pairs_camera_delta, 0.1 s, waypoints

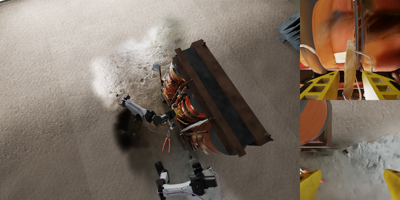R 388 537 981, 42 6 91, 44 86 -26, 94. L 206 101 1017, 91 -39 13, -2 29 96, 33. Camera 1395, 1 -29 -96

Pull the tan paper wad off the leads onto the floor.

L: position x=+2 y=+0 z=-1 rotation rx=+0.2 ry=+0.0 rz=+0.2 grip=-1
